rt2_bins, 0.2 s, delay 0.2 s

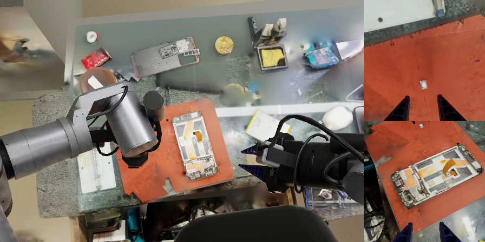R 269 -119 91, 26 73 -63, 94 -33 1, 28. L 341 106 29, 1 6 -100, 99 -13 0, 30. Camera 144 34 1090, 22 -3 -97, -14 -99 0

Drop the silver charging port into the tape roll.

0 128 128 128 128 128 128 187 128 128 128 128 128 129 180
